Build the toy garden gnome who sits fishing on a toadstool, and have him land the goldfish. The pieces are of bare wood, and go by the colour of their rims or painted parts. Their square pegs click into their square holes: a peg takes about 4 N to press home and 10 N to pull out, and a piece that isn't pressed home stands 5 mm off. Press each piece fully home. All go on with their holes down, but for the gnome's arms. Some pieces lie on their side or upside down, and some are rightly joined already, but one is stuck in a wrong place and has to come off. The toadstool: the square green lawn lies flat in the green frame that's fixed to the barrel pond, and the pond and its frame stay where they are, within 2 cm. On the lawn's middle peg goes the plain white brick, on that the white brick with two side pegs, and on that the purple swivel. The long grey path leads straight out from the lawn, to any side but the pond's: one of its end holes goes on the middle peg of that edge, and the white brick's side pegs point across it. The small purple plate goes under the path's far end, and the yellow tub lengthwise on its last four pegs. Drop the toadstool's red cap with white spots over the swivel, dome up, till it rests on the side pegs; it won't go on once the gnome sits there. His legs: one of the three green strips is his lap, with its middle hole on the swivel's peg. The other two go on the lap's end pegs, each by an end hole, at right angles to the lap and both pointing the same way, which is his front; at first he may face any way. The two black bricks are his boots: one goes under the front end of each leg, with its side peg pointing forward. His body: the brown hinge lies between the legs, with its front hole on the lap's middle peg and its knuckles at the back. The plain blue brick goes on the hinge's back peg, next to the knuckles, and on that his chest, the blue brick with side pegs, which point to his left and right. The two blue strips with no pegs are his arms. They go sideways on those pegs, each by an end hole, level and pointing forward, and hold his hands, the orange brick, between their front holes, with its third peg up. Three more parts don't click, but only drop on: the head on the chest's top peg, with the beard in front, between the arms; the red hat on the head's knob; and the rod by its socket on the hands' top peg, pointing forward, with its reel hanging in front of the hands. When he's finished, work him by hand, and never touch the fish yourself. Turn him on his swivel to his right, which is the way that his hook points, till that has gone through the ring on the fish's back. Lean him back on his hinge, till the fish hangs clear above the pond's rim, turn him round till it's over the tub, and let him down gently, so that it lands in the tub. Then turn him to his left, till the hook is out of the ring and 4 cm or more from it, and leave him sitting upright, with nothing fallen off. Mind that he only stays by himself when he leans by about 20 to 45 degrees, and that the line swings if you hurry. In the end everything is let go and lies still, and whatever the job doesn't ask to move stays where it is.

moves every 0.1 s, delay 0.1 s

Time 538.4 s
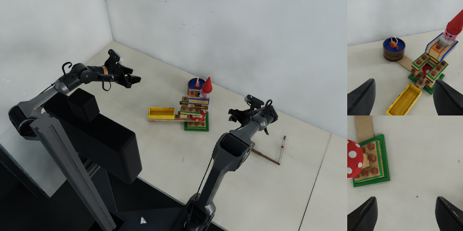C553 R568762436470584545589542482059 L460711460573551546557493418058

R516509493501480483500
R516509493500480483500
R516508492500479484500
R517507493500479484500
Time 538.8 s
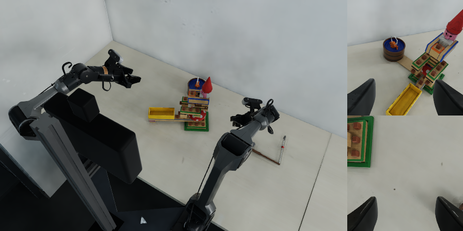C553 R573765433476589539597525503059 L460711460573551546557493418058

R517507492500479484500
R516507492499479485500
R516507492498479485500
R517507493498479485500
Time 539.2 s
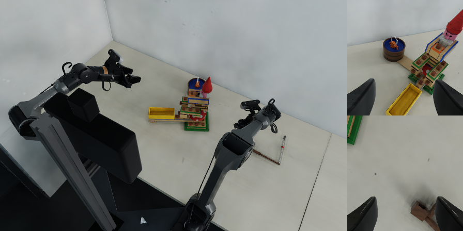C553 R579767431482592534596509525059 L460711460573551546557493418058

R517507492498478486500
R517507492497478486500
R518507492497478487500
R517507492496478487500
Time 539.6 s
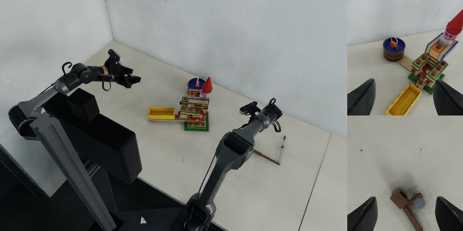C553 R584769428489595528588497547059 L460711460573551546557493418058

R517507491496477488500
R516507491495477488500
R516507491494477489500
R514509490493478490500
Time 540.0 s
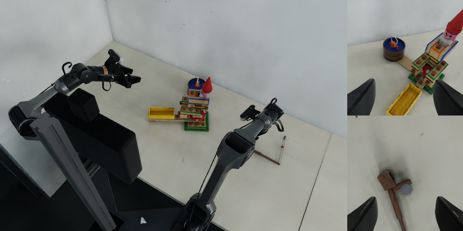C553 R589772426495598521573489568059 L460711460573551546557493418058

R511511490493480492500
R507510492495484494500
R503510495497490497500
R500509498498495499500
